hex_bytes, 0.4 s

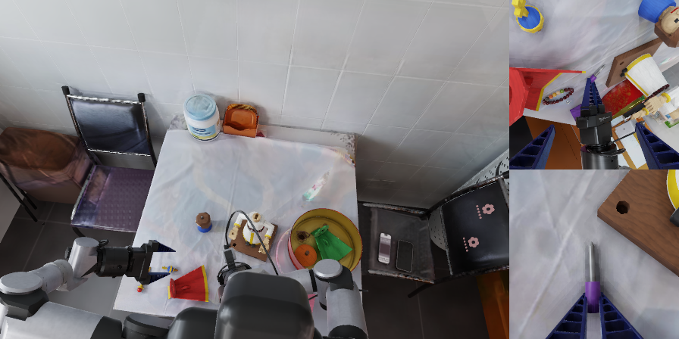R -51 1252 267, -17 85 49, 95 0 32, 13. L -267 1122 260, 74 65 17, 23 -48 85, 79. Camera 1264, 2 87 49, 100 -2 0

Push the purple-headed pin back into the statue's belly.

800800800800800800FFF8746067427F88434552C3
